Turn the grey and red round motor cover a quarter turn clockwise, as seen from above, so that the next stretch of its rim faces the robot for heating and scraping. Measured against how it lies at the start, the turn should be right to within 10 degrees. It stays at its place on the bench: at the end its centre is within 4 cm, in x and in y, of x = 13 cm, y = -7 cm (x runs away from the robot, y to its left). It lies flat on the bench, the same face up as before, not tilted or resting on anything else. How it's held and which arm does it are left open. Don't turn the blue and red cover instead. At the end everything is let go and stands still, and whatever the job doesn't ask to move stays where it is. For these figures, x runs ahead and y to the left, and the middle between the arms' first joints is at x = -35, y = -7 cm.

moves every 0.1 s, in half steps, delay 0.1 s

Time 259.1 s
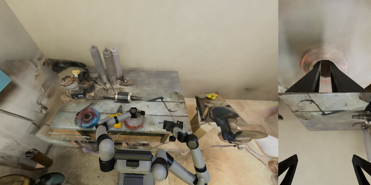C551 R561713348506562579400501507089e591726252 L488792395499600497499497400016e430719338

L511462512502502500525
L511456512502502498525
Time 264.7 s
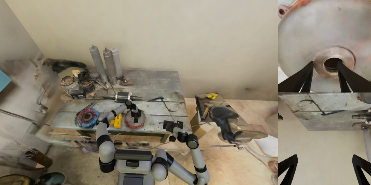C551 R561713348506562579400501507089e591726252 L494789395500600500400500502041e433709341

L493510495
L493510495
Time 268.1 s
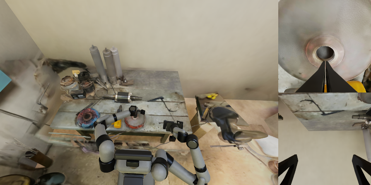C551 R561713348506562579400501507089e591726252 L488785396499600498491498400001e429712339

L504500501
hold
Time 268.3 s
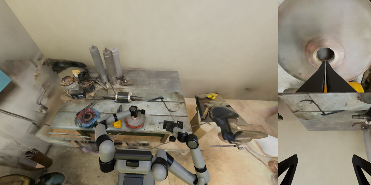C551 R561713348506562579400501507089e591726252 L489785396499600499492499400001e429712339

L504496501
L504496501
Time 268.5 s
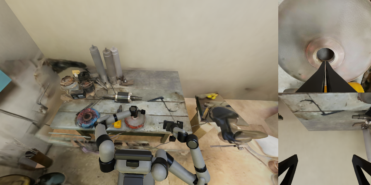C551 R561713348506562579400501507089e591726252 L489785396499600499492499400001e429712339

L502496502
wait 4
L500506500
L502514500
L500520500
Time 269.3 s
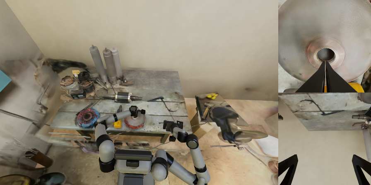C551 R561713348506562579400501507089e591726252 L489785396500600499492499400001e429712339

L502522498
L500522500
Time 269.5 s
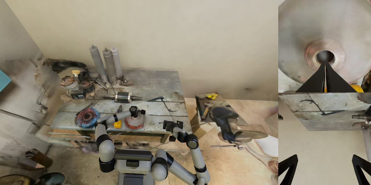C551 R561713348506562579400501507089e591726252 L489787396500600499493499400001e430713339

L500522500
L500522500
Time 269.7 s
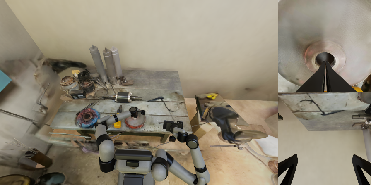C551 R561713348506562579400501507089e591726252 L489788396500600499493499400001e430714339

L500522500
L500522500498502500508
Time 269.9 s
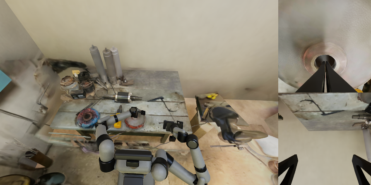C551 R561713348506562579400501507089e591726252 L489790396500600499493499400001e430715339

L500522500498502500508
L500514500500502500508
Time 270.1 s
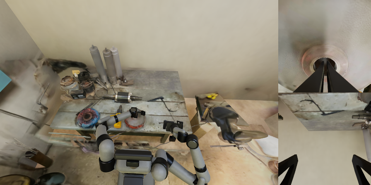C551 R561713348506562579400501507089e591726252 L489792396500600498493498400006e431716339

L498508502
L496504503500500502506
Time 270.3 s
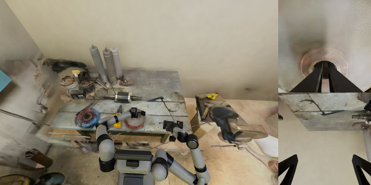C551 R561713348506562579400501507089e591726252 L490793395500600498492498400010e431717339

L496504503500500502505
L496504503500500502508
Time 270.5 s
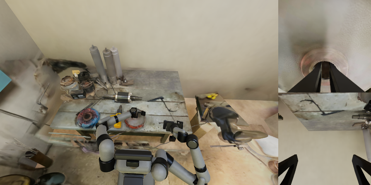C551 R561713348506562579400501507089e591726252 L490793395501600498492498400012e431717339

L496504503500500502507
L496504503500500502514
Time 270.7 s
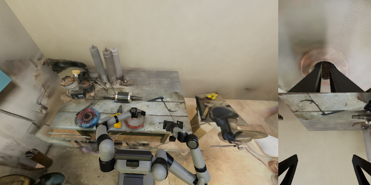C551 R561713348506562579400501507089e591726252 L490793395501600498492498400012e431717339

L496504503500500502514
L499500504500500502529
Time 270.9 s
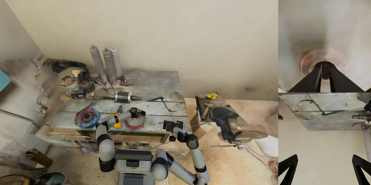C551 R561713348506562579400501507089e591726252 L490793395501600498492498400012e431717339

L502494508500500502529
L506488509500500502529
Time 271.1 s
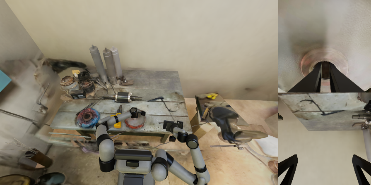C551 R561713348506562579400501507089e591726252 L490793395500600498492498400012e431717339

L508484511500500500529
L510478510502502500529
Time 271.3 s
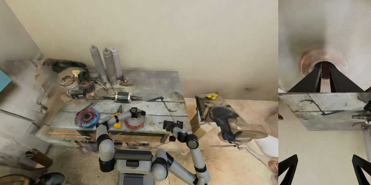C551 R561713348506562579400501507089e591726252 L490792395500600497493497400013e432717339

L511470512502502500528
L507464513504502499528
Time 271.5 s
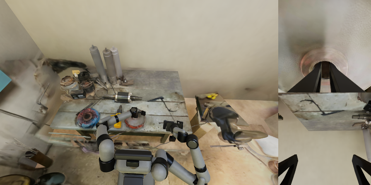C551 R561713348506562579400501507089e591726252 L490792395500600496493496400013e432717339

L507458513504502499528
L509460515504502499528
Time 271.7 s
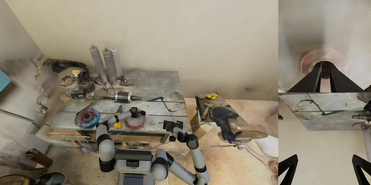C551 R561713348506562579400501507089e591726252 L490792395500600495493495400013e432716339

L512462518506502499527
L512464522508502498527
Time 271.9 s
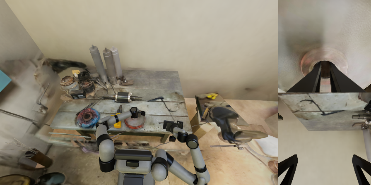C551 R561713348506562579400501507089e591726252 L489792394499600494494494400014e431716339

L512464522508502498527
L512464522508502498527
L512464522508502498527
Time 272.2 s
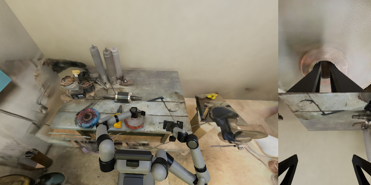C551 R561713348506562579400501507089e591726252 L489792394499600494494494400014e431716339

L512468520508502498527
L511478514506502499525
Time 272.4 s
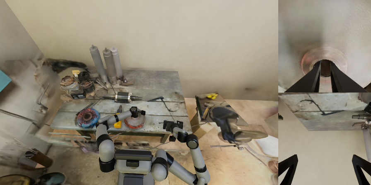C551 R561713348506562579400501507089e591726252 L490790395499600496493495400016e432715339

L508486509504502499525
L503494504502500500525
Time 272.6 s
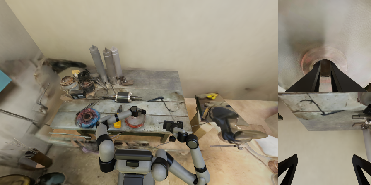C551 R561713348506562579400501507089e591726252 L491788397499600497493497400016e432714340

L500498502500500500525
L498498502500500500525
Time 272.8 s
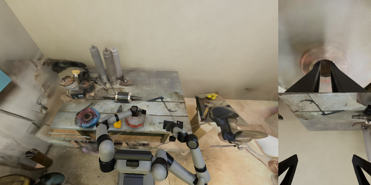C551 R561713348506562579400501507089e591726252 L491788397500600498493498400016e432714340

L498498502500500500525
L498500502500500500525
L498500502500500500525
L498500502500500500525
L498500500500516500525
L500500500500532500525
L497500496500540502525
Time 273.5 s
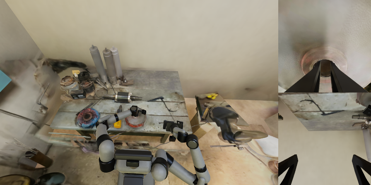C551 R561713348506562579400501507089e591726252 L492787397500600498485498401016e431713340

L497502494500540502525
L498504490498540500525
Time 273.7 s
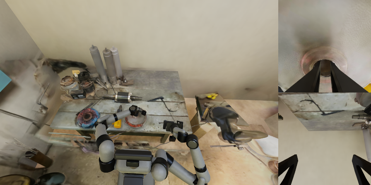C551 R561713348506562579400501507089e591726252 L492787398500600498468498405016e429712339

L500504490498540500525
L498504492498540502525
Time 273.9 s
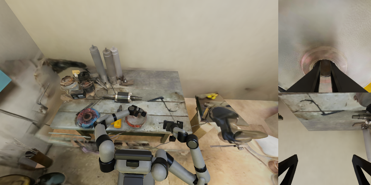C551 R561713348506562579400501507089e591726252 L492787397500600498458498409016e429711339

L497504493500538502525
L497504493500538502525
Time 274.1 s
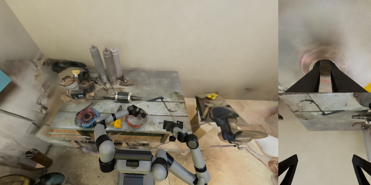C551 R561713348506562579400501507089e591726252 L493787396500600498445499417016e428710339

L497506493498538500525
L498506492498538500525
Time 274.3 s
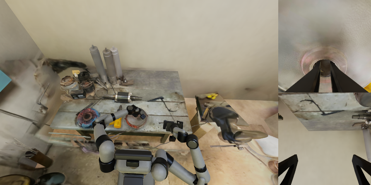C551 R561713348506562579400501507089e591726252 L493787396499600499433499425016e427710338

L499504494498536500525
L500500498498536500525
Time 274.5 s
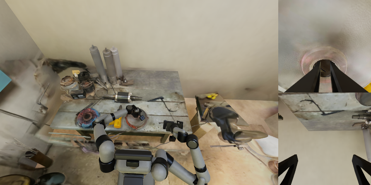C551 R561713348506562579400501507089e591726252 L494788395499600498423498436016e427709338

L502498500500538498525
L507496497499538496525
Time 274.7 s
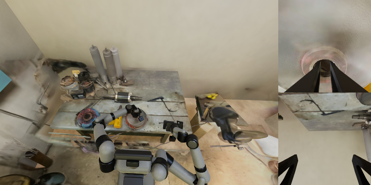C551 R561713348506562579400501507089e591726252 L493788395497600499415497447016e427709339

L511496496499538496525
L512498498499538496525
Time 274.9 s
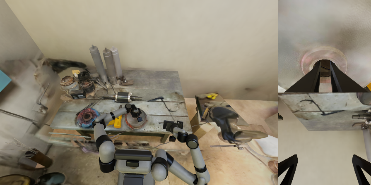C551 R561713348506562579400501507089e591726252 L493788395497600499409497459016e428708339

L512498500497538496525
L510498500497538494525
